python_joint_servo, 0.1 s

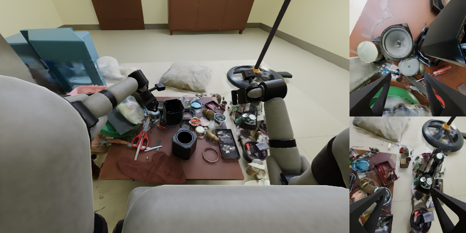R joints -4 17 6 -129 7 80 -2, 594 -276 179, 74 -11 -66, 1 -98 18, 89. L joints -45 27 -39 -73 -2 51 -55, 627 184 80, 20 -23 -95, -82 -57 -3, 65. Torso joints 22. Base. Camera 66 62 578, 70 0 -72, 0 -100 1
right.servo_j([-0.078, 0.304, 0.097, -2.245, 0.130, 1.405, -0.039])
right.gripper.move(0.089)
left.servo_j([-0.782, 0.473, -0.682, -1.275, -0.028, 0.888, -0.961])
left.gripper.move(0.065)
torso.move(0.022)
base.move(0.000, 0.000, 0.000)

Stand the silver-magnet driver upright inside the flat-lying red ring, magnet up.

left.servo_j([-0.783, 0.472, -0.684, -1.270, -0.031, 0.888, -0.962])
left.gripper.move(0.066)
